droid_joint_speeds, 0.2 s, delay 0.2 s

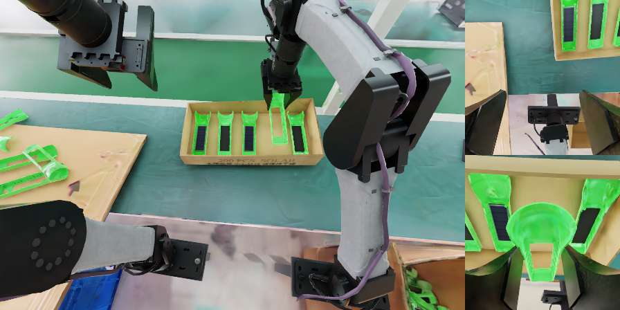R joints 22 134 135 -81 1 13, 420 -35 136, 16 4 -99, 16 -99 -2, 43. L joints 12 87 110 -87 5 9, 277 258 312, 44 1 -90, 3 -100 0, 87. Camera 23 28 549, 46 8 -88, 13 -99 -2

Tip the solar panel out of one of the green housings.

[0.00, 0.20, 0.02, -0.02, 0.01, 0.00, 1.00, 0.00, 0.00, 0.00, 0.00, 0.00, 0.00, 0.00]
